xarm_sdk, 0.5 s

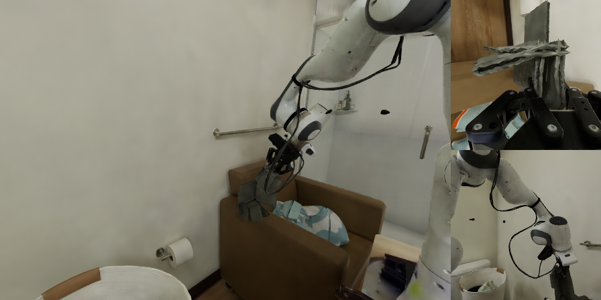R 537 -246 153, 56 5 -83, 82 -17 54, 36. Camera 131 530 458, 64 -73 -24, -75 -66 1
arm.set_servo_cartesian([537.1, -246.2, 153.2, 146.9, -8.0, 83.4])
arm.set_gripper_position(345)

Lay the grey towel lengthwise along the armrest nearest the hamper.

arm.set_servo_cartesian([526.2, -253.8, 151.2, 146.4, -7.2, 81.9])
arm.set_gripper_position(1)
